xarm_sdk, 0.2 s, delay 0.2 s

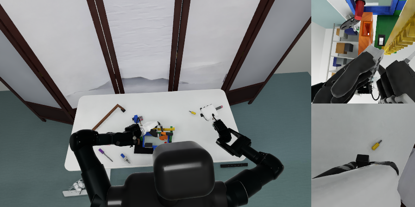R 506 -284 157, 33 10 -94, 90 28 35, 22, tips -18 140 185, -14 179 189, -25 143 149, -46 148 144, -68 151 138. L 383 -13 161, -27 -83 -49, 96 -25 -11, 16, tips 44 121 189, 45 179 194, 49 130 148, 69 134 140, 89 138 129. Camera -104 41 1182, 57 -2 -82, -4 -100 -1
right.set_servo_cartesian([505.9, -284.4, 157.3, 159.8, 0.1, 107.2])
right.set_gripper_position(201)
right.move_thumb(-18.0, 140.3, 185.2)
right.move_index(-13.5, 179.3, 188.5)
right.move_middle(-25.0, 142.7, 149.1)
right.move_ring(-46.4, 147.7, 143.6)
right.move_little(-67.7, 150.6, 138.1)
left.set_servo_cartesian([383.2, -12.9, 160.9, -167.6, 60.0, 86.4])
left.set_gripper_position(137)
left.move_thumb(44.5, 121.4, 188.7)
left.move_index(45.4, 179.0, 194.4)
left.move_middle(49.3, 130.2, 148.5)
left.move_ring(69.3, 134.3, 140.1)
left.move_little(89.4, 137.9, 129.4)

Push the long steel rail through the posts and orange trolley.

right.set_servo_cartesian([505.7, -284.5, 156.9, 160.0, 0.1, 107.3])
right.set_gripper_position(0)
right.move_thumb(-18.0, 140.2, 185.2)
right.move_index(-13.5, 179.2, 188.5)
left.set_servo_cartesian([395.6, -15.0, 161.1, -167.5, 60.0, 86.5])
left.set_gripper_position(0)
left.move_thumb(44.5, 121.2, 188.7)
left.move_index(45.4, 178.7, 194.4)
left.move_middle(49.3, 130.2, 148.4)
